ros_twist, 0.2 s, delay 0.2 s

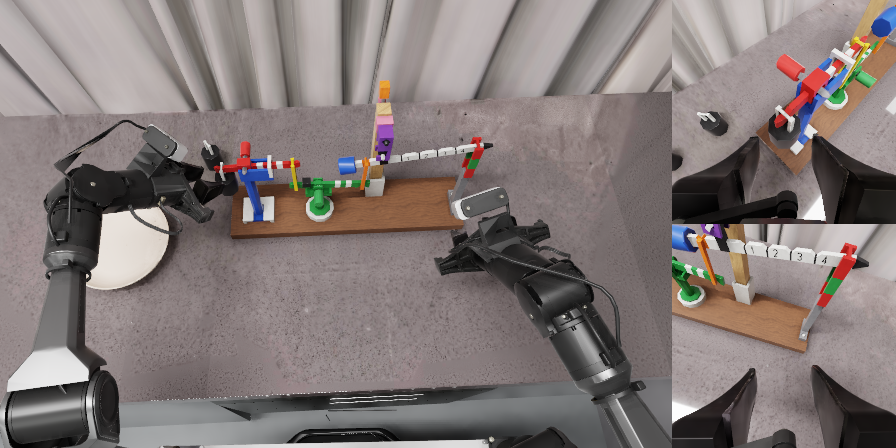R 313 -205 199, 69 11 -71, 29 -95 14, 45. L 426 215 176, 51 -49 -71, -70 -72 0, 45. Camera 2 9 852, 45 -1 -89, -3 -100 0

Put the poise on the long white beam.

right_twist: {linear: {x: -0.050, y: -0.101, z: -0.049}, angular: {x: 0.08, y: 0.20, z: -0.49}}
right_gripper: {position: 0.044}
left_twist: {linear: {x: 0.000, y: 0.000, z: 0.000}, angular: {x: 0.00, y: 0.00, z: 0.00}}
left_gripper: {position: 0.045}
